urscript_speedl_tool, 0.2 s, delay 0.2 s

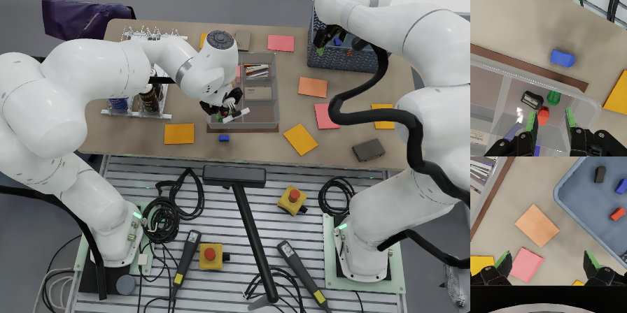R 313 891 793, 0 100 0, 82 0 58, 88. L -36 1015 622, 0 100 1, -90 0 -43, 38. Camera 1082, 1 91 41, 100 -1 0

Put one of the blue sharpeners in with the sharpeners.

speedl(in_tool([0.000, 0.000, 0.000, 0.00, 0.00, 0.00]), a=5) # right
rq_move(0) # right
speedl(in_tool([0.198, 0.044, 0.059, 0.11, -0.48, 0.73]), a=5) # left
rq_move(86) # left
